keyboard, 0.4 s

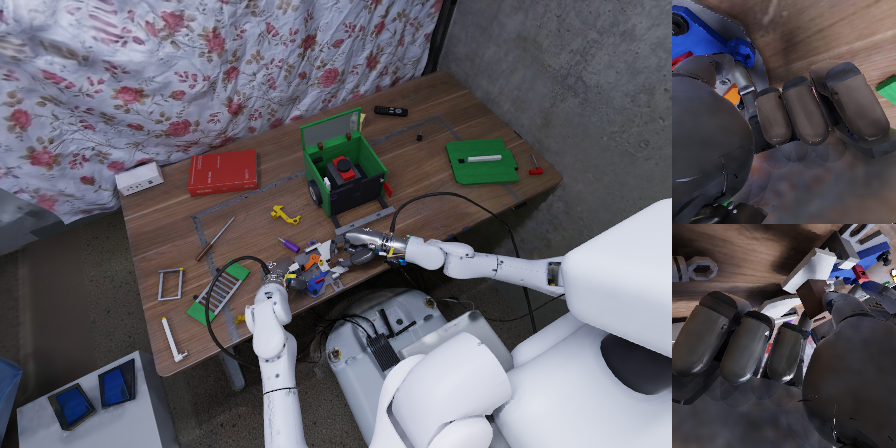R -5 912 415, -62 70 -34, 47 -1 -88, 15, tips -59 -149 229, -60 -175 228, -25 -142 141, -5 -144 132, 11 -151 128. L -97 932 357, 37 93 -7, -64 31 70, 0, tips -62 159 209, -64 169 214, -35 149 126, -22 154 116, -3 163 109. Camera 963, 0 86 51, 100 0 0

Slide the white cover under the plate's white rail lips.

R> a4 s2 x15
